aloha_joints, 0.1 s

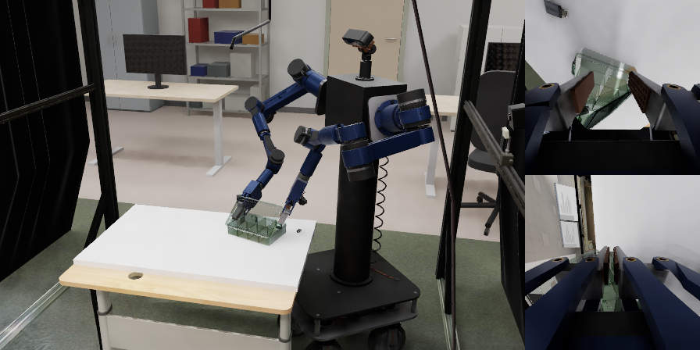R joints 133 -62 96 132 46 -157, 455 -78 39, 72 61 -34, -22 -27 -94, 5. L joints 8 59 -112 124 -63 -75, 329 110 92, 35 -21 -91, 50 86 0, 46. Camera 980 1676 882, -32 -88 -34, -94 34 0
[0.133, 1.031, -1.956, 2.159, -1.106, -1.316, 0.61, 2.322, -1.091, 1.682, 2.296, 0.796, -2.740, 0.06]

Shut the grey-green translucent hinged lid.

[0.170, 1.067, -1.937, 2.201, -1.111, -1.335, 0.62, 2.320, -1.090, 1.684, 2.295, 0.792, -2.737, 0.00]
